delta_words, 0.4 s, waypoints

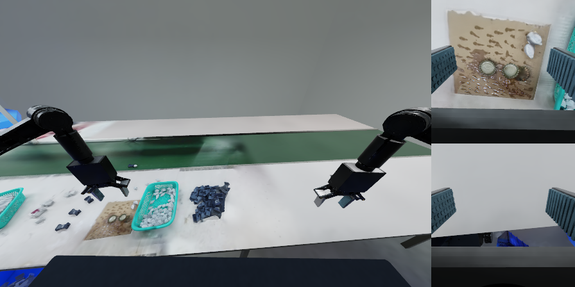R 444 467 272, -1 100 2, 100 1 -5, 84. L -432 467 311, -1 100 2, 98 1 21, 84. Base. Camera 559, 0 54 84, 100 1 0

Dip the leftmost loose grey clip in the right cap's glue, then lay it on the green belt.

R right 1 L down 20 away 60 tipnear 1 ccw 25 tipright 1 B500500500
